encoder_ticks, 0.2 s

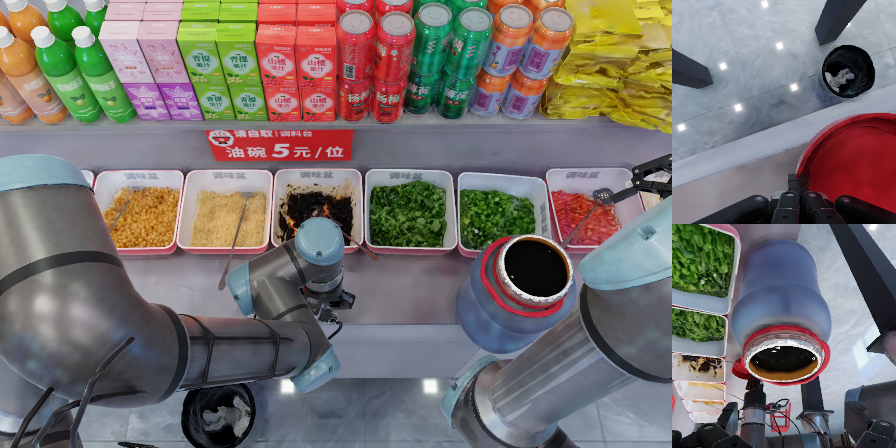R joints 37 -81 95 -57 -71 -163, 377 -484 375, -16 75 -64, -98 -20 1, 88. L joints 30 -61 122 -151 -90 -40, 361 -12 58, 0 0 -100, 34 94 1, 1. Camera 0 -36 1117, 46 0 -89, -1 -100 0
2471,1129,3124,1402,1241,196,88,2387,1355,3438,329,1027,1592,1

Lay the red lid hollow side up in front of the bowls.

2471,1129,3124,1402,1241,196,87,2391,1357,3448,316,1026,1595,0
